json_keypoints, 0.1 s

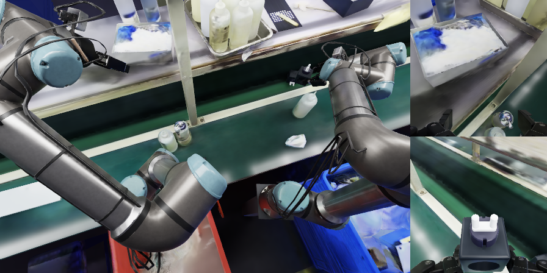R 529 -430 270, 29 60 -74, 90 -44 0, 58. L 340 304 533, 44 -27 -86, -40 -91 9, 88. Camera -100 2 1018, 39 3 -92, 3 -100 -2
{"right": {"points": [493.8, -502.0, 358.7, 493.5, -412.5, 269.7, 564.0, -446.9, 269.4]}, "left": {"points": [287.6, 337.1, 636.2, 318.6, 255.2, 538.0, 361.2, 353.6, 528.4]}}

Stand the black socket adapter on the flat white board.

{"right": {"points": [429.4, -411.4, 369.2, 440.5, -330.3, 279.4, 475.6, -343.8, 279.4]}, "left": {"points": [264.1, 303.4, 600.1, 271.5, 207.0, 511.0, 344.9, 284.6, 498.1]}}
